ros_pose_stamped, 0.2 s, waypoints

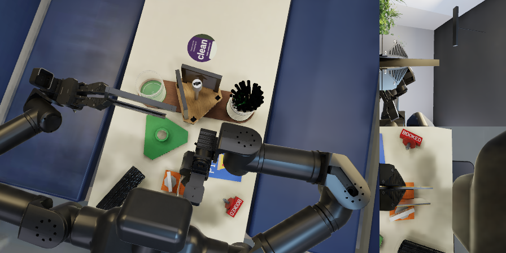R 162 -66 218, -37 2 -93, 3 100 1, 4. L 339 195 428, 0 -87 50, -100 1 1, 14. Camera 166 -68 1259, 17 4 -98, 22 -98 -1
right_pose: {position: {x: 0.1621, y: -0.0664, z: 0.2183}, orientation: {x: -0.014, y: -0.982, z: -0.006, w: 0.187}}
right_gripper: {position: 0.0041}
left_pose: {position: {x: 0.3388, y: 0.1952, z: 0.4280}, orientation: {x: 0.354, y: -0.353, z: 0.609, w: 0.615}}
left_gripper: {position: 0.0141}

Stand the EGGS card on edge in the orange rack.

right_pose: {position: {x: 0.1569, y: -0.0646, z: 0.2057}, orientation: {x: -0.011, y: -0.984, z: -0.001, w: 0.179}}
right_gripper: {position: 0.0000}
left_pose: {position: {x: 0.3387, y: 0.1951, z: 0.4279}, orientation: {x: 0.354, y: -0.354, z: 0.610, w: 0.615}}
left_gripper: {position: 0.0000}
